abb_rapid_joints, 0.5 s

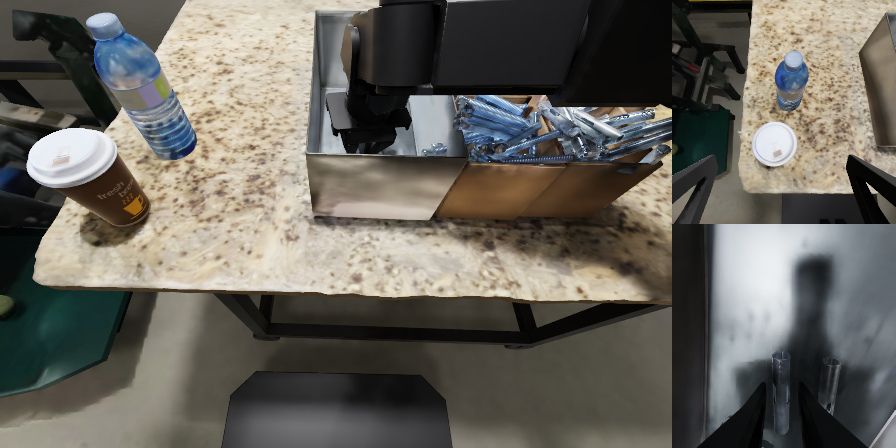R joints -84 14 96 -96 -109 -68 59, 555 -11 19, 7 6 -100, 21 -98 -4, 25. L joints 114 -74 -83 147 83 73 -86, 421 302 273, 65 0 -76, 1 -100 0, 99. Torso joints 100. Base. Camera 219 24 358, 52 -1 -85, 2 -100 2
T_ROB_R: MoveAbsJ [-84.2,14.3,96.4,-96.4,-109.4,-68.4,58.9], vmax, fine, tool0;
T_ROB_R: g_MoveTo 24.7;
T_ROB_L: MoveAbsJ [114.2,-74.4,-83.4,147.1,83.3,72.7,-86.2], vmax, fine, tool0;
T_ROB_L: g_MoveTo 99.4;
Set_torso [100.0];
Set_base [0.0,0.0,0.0];

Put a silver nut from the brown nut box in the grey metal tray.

T_ROB_R: MoveAbsJ [-97.1,14.3,94.8,-97.4,-112.6,-69.8,68.9], vmax, fine, tool0;
T_ROB_R: g_MoveTo 26.0;
